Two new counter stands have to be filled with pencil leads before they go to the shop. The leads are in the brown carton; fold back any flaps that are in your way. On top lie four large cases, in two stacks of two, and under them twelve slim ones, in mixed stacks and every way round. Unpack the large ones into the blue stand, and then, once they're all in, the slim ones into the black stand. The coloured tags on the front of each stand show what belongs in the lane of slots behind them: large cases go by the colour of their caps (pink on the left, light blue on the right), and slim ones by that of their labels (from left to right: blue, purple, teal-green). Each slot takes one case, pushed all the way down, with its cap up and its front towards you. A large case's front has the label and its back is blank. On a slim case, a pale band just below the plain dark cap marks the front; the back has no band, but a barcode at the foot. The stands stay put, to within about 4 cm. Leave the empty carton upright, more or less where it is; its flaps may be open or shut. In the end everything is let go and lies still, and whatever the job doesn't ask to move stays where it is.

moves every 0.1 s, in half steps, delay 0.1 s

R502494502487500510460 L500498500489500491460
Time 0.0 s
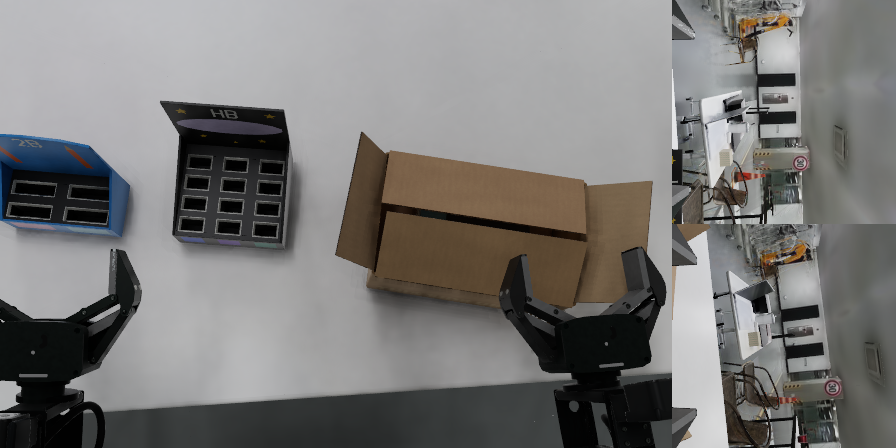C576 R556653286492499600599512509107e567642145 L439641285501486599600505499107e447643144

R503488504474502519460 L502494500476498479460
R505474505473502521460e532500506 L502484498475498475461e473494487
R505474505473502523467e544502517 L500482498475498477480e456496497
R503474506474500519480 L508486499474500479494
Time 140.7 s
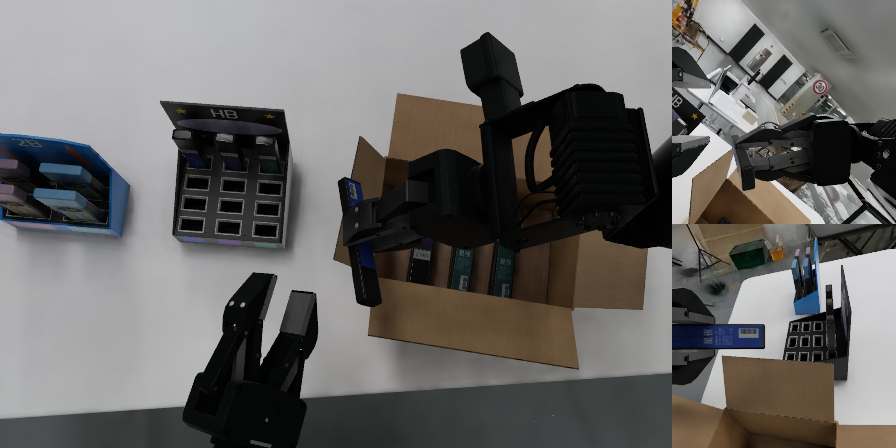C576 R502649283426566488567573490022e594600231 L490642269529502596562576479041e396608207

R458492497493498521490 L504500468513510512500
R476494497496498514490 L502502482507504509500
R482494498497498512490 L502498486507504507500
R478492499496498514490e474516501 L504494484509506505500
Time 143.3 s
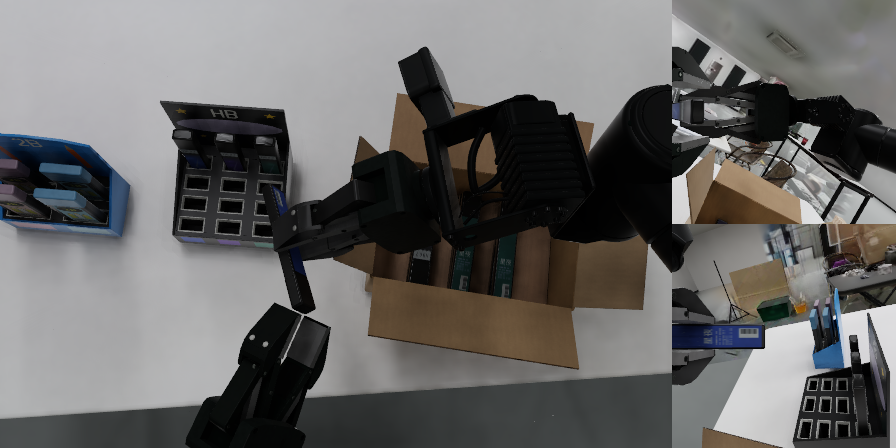C576 R489646281414547481549586487023e581606233 L494642266541492591549586486041e396608207

L503500508500500498468
L500502502500498500478
L500502502500498502488
L500502502500500502488
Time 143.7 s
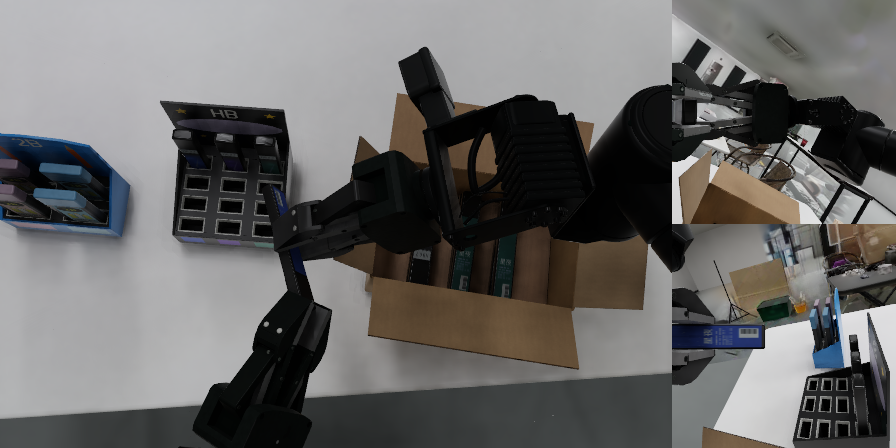C576 R489646281414547481549586487023e581606233 L495641267540491591549586486023e397608208

L500502502500500500488
R500500500500498500518
R498500500500498500518
R498500502500500500514
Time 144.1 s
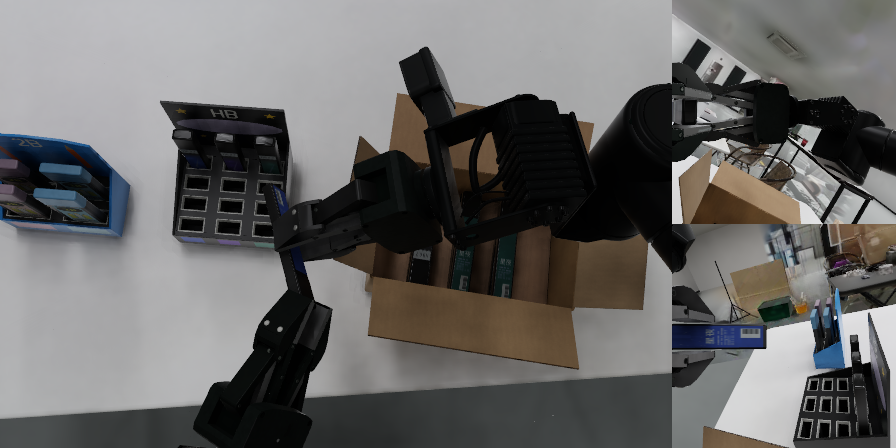C576 R489646281414546481549586487036e581606233 L494641267540492591549586486023e397608208

hold
hold
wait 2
R526486505
R551472510
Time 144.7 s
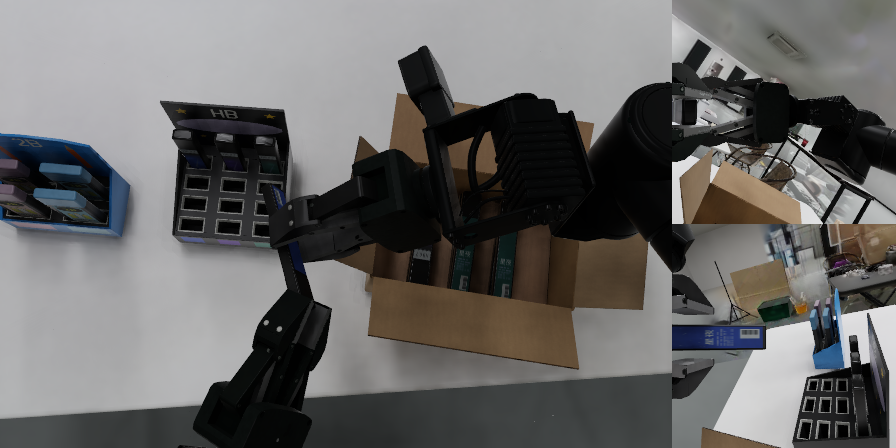C576 R490645281413546480549586486039e582605233 L495641267540491591549586486023e397608208

R566466518
R555488515506504487495 L485496510489492491490
R545510511509506475495 L469492522476486483490
R536514504509504473500 L464482528474482479490
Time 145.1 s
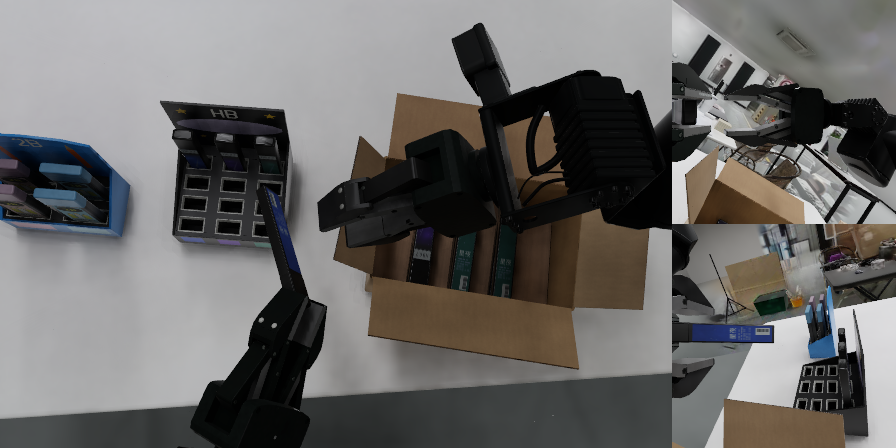C576 R502643284418555484557582488036e589602233 L491642269535498594555581481023e396608207

R536516506507504473500 L464482528475482477490
R534514506507506473500 L464482528477482477490
R536514506509506473500 L462482530476482479490
R536516504509504473500 L464482528477482477490
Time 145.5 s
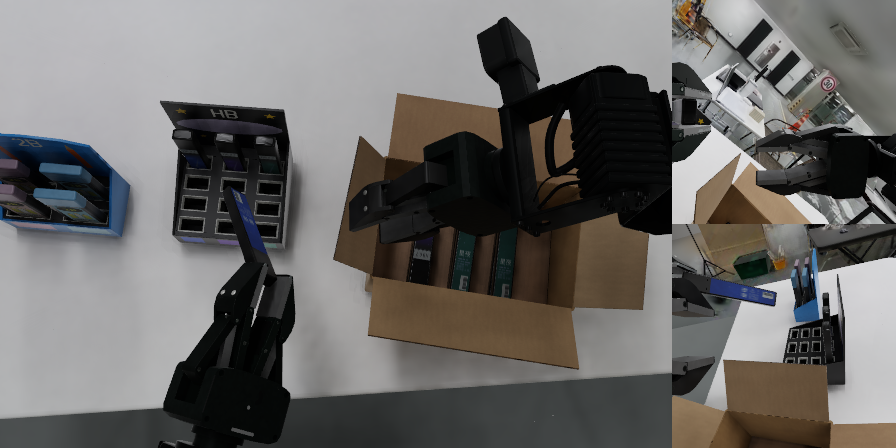C576 R509647286430571491572569489035e596599231 L484641275523514596570567474023e393605204

R536516504509504473500 L464480530477482477490
R534516504509504473500 L464482530476482479490
R536516506509506473500e515504490 L464478530476482479490
R536516506509506473500e511506489 L464478530476482479490
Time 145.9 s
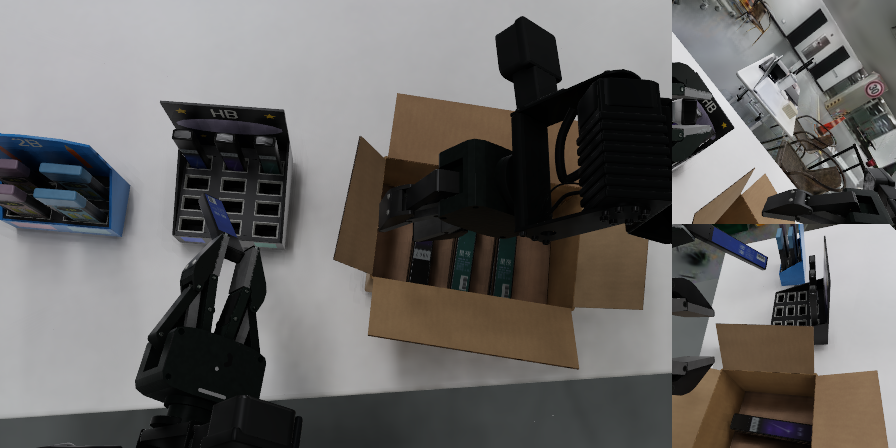C576 R517651287447585499585553491035e600598229 L477640280514531594583548472023e390602203

R532514504509506477500 L462476532478482479490
R534514506509506475500 L460478533478482479490
R536516504507504473500 L462480534476482479490
R536516504507504473500 L462484534476480479490
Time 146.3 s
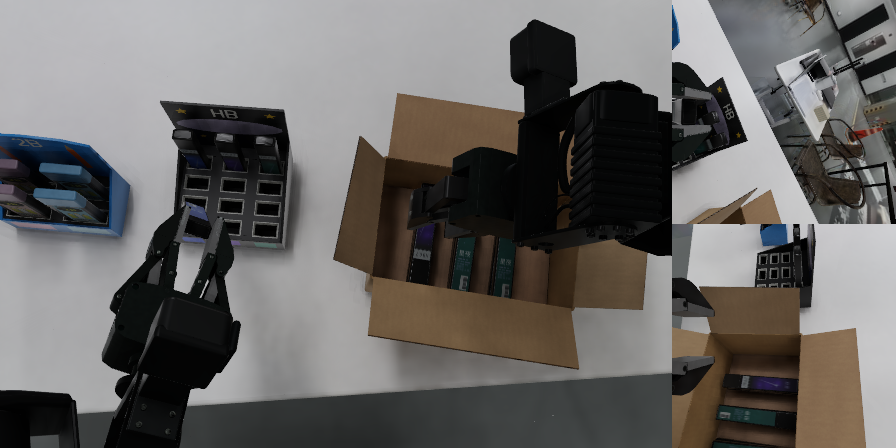C576 R524655288464593506593536490035e602598228 L470637285508548587593529476023e388597203

R536516506509506473500 L462484534476480479490
R534516506509506473500 L460488533476482479490
R534514506507504473500 L460488533478482479490
R534516506507504473500 L462500532478482481490
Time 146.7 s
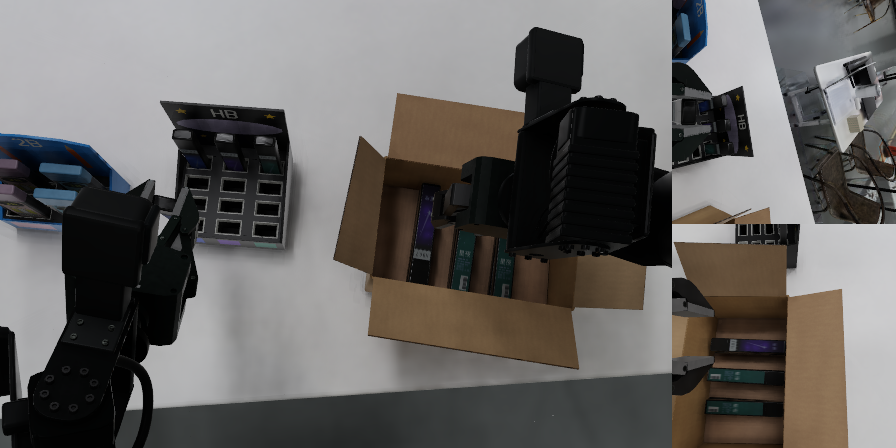C576 R533659290485598513598517487035e603597227 L463637290506564577598510485023e387593204

R532516506509506475500 L466510532480484482490
R522524501506504481500 L479534528489490489490
R514532500504502486500e497494506 L489554521497494496490
R510534499501502490500e497490506 L499566508
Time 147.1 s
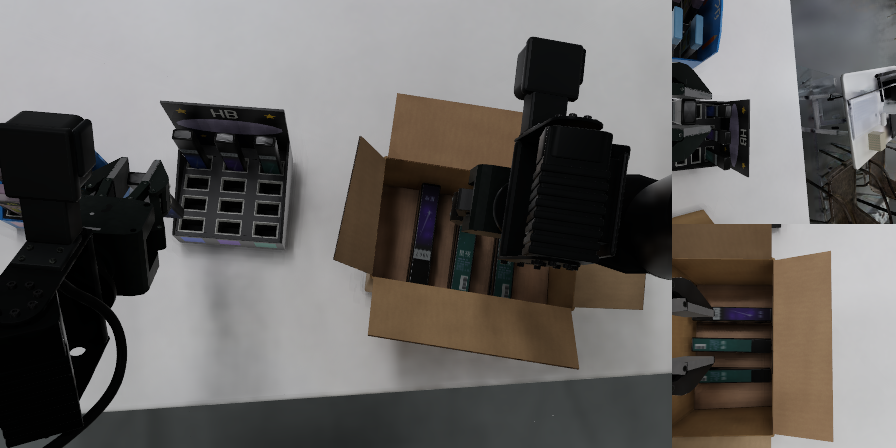C576 R538664291500598518599503484035e602597228 L458643295505570571600500492023e388594205

R508528501503500494500 L499556506
R504526502 L501546506
R502526500 L502538504
R502522498 L502530502
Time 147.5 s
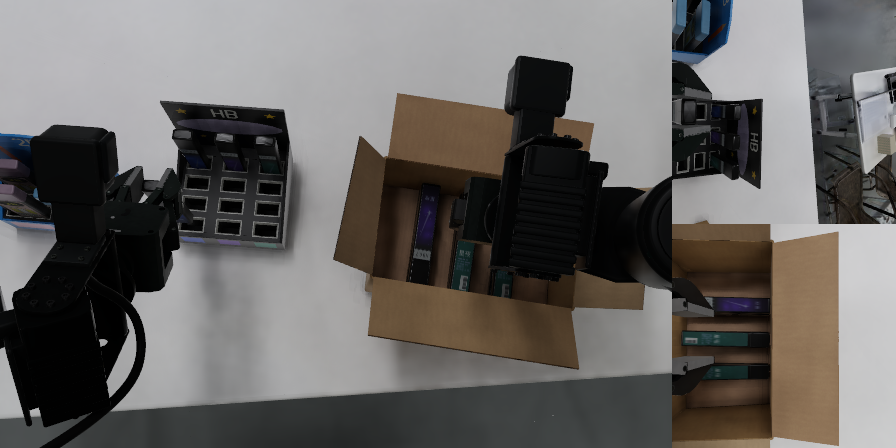C576 R539669291502598519599501484035e602597228 L458653297505570571600500493023e389597205

R502518498 L500524502
R502516500 L500518502
R500514500e495492505 L500516502
R500512498e497490508 L502516502
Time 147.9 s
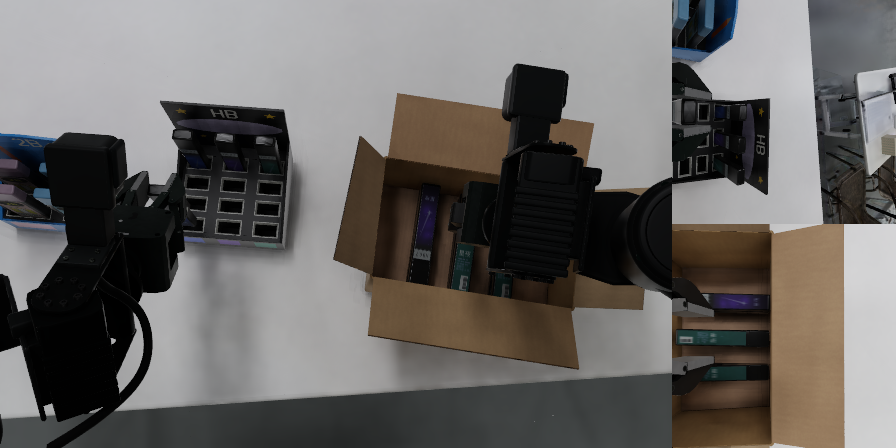C576 R539673291502598519599501484035e601598228 L458657297505570571600500493023e390599205

R502508502500500498500 L502516502
R502508502 L502516502
R500506502 L502510502
L502504500
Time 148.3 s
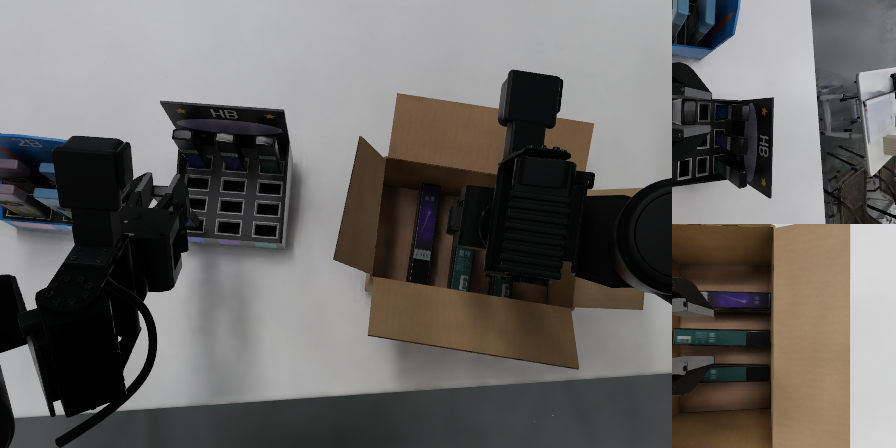C576 R539674291503598519599500484035e601597229 L458660298505571571600500493023e391600206

hold
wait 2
R500506500 L501500506
R500512498 L501500512
R500512498 L500500514
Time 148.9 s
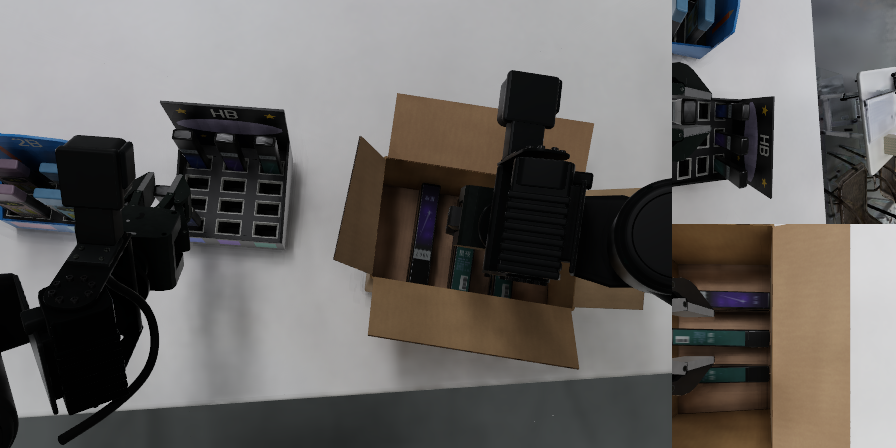C576 R539675291503598519599500484035e600598229 L458660299505570571600500493023e391600206

R500512498 L500500514
R500512500500502498500 L500500514
R500512498 L500498514
R500512498 L500498514
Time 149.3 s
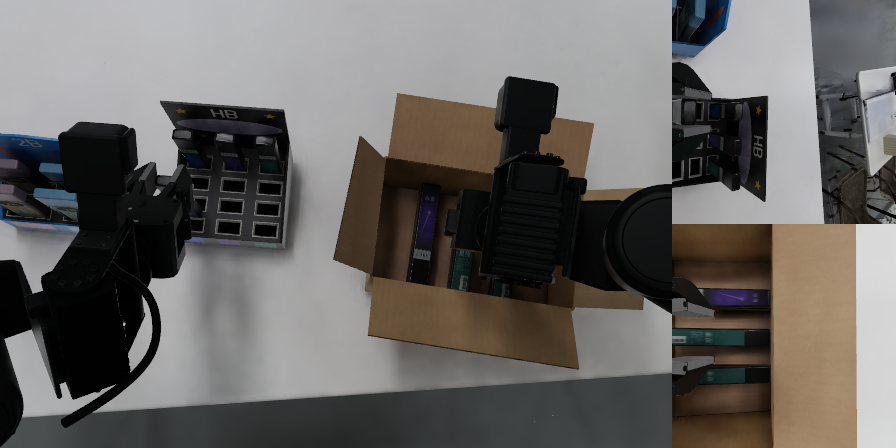C576 R539678291503598519599500484035e600598229 L458660301505570571600500493023e393601208

R502514500 L502498516
R500514500 L500500514
R500512498 L500500514
R500512498 L500500516
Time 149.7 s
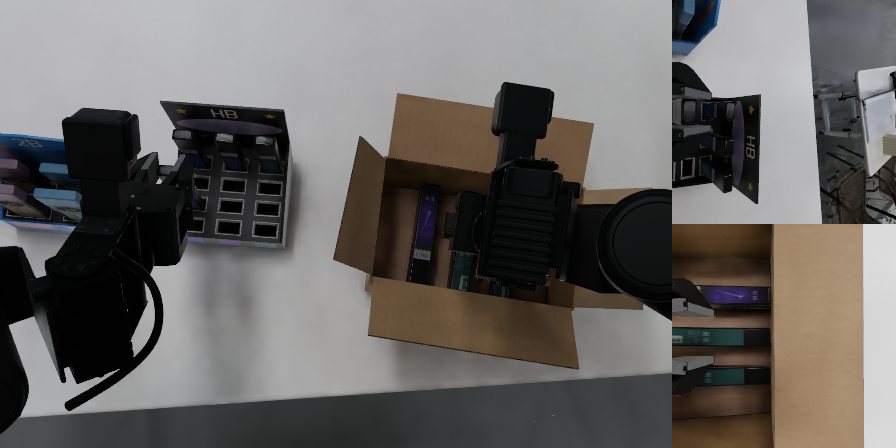C576 R539680291504598519599500484035e599599229 L459661304505571571600500493023e394601209

R500512498 L500498514
R500514498 L500498514
R500514500500502500500 L500498514
R500512500 L500498514
